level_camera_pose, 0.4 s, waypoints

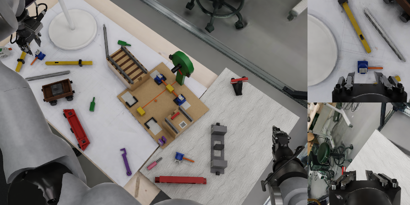R 376 837 241, 18 66 73, 15 71 -68, 22. L -479 961 616, -11 99 5, -46 -1 -89, 47. Camera 1016, 0 93 37, 100 0 0
R594709310518566573515571432022 L380740404489599505454499411047

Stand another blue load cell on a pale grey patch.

L380747405490599506453500412047
